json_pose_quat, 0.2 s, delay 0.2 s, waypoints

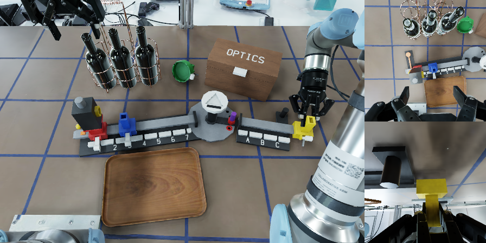R 398 -397 76, -84 15 -52, -18 -98 1, 25. L 443 251 371, -1 -2 -100, 2 -100 2, 88. Camera 4 6 702, 54 1 -84, 1 -100 -1
{"right": {"position": [0.398, -0.397, 0.076], "rotation": [0.041, -0.867, 0.079, 0.490], "gripper": 0.025}, "left": {"position": [0.443, 0.251, 0.371], "rotation": [0.009, 1.000, 0.011, -0.005], "gripper": 0.088}}

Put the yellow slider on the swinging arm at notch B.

{"right": {"position": [0.403, -0.361, 0.076], "rotation": [0.048, -0.863, 0.081, 0.496], "gripper": 0.000}}
